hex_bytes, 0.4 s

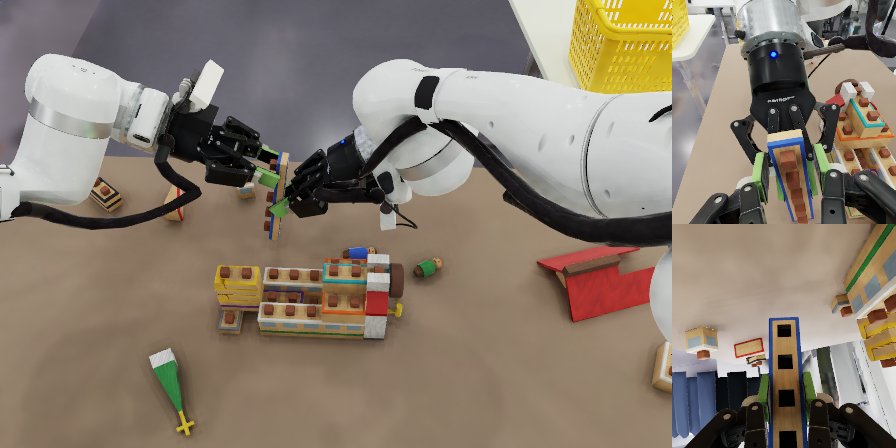R -88 674 583, -81 58 -5, -5 -16 -99, 32. L -96 609 594, 91 40 -11, -5 -15 -99, 45. Camera 778, 0 78 62, 100 0 0

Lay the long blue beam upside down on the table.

9387B7654867A0E7A7FED80D7FD6DB8008008007FC
